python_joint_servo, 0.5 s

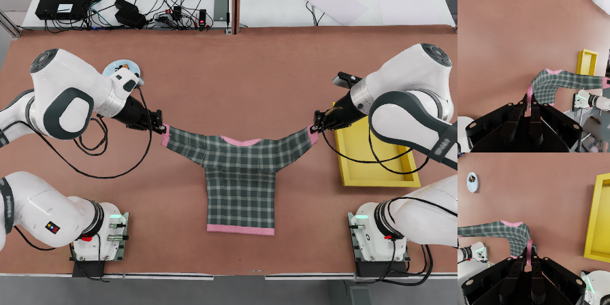R joints 28 -44 10 -158 31 124 20, 249 -242 319, 0 39 -92, 0 -92 -39, 11. L joints -34 -46 -4 -161 -29 127 -24, 248 244 326, 1 -44 -90, 2 -90 44, 11. Camera -101 26 1038, 36 1 -93, 0 -100 -1
right.servo_j([0.483, -0.774, 0.174, -2.764, 0.548, 2.164, 0.341])
right.gripper.move(0.011)
left.servo_j([-0.601, -0.800, -0.075, -2.806, -0.502, 2.224, -0.414])
left.gripper.move(0.011)

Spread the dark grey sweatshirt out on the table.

right.servo_j([0.486, -0.511, 0.112, -2.726, 0.611, 2.366, 0.166])
right.gripper.move(0.000)
left.servo_j([-0.593, -0.526, -0.034, -2.760, -0.546, 2.409, -0.249])
left.gripper.move(0.000)
